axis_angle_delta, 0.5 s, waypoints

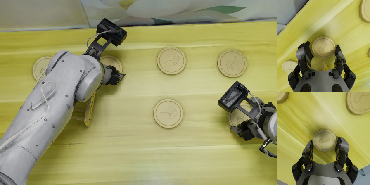R 414 -280 11, 29 29 -91, 71 -70 0, 77. L 557 61 12, 33 -23 -92, -57 -82 1, 76. Camera 223 -6 1163, 23 -1 -97, -4 -100 0

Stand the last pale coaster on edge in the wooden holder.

right position: 0.1 0.0 0.0; rotation: 0.51 -0.80 -0.30 0.2; gripper: 5.8
left position: 0.3 -0.3 0.0; rotation: -0.08 -0.99 0.08 0.5; gripper: 9.5
